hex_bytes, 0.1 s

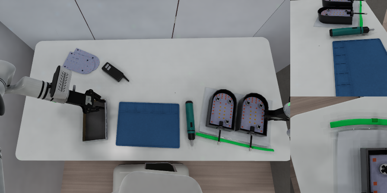R 480 786 137, 0 100 0, -97 0 23, 3. L -194 708 180, 71 71 -4, -6 0 -100, 21. Camera 852, -3 96 29, 100 3 0

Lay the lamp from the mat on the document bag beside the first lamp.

7FF7FB800800800800FFF800800800800800800A88
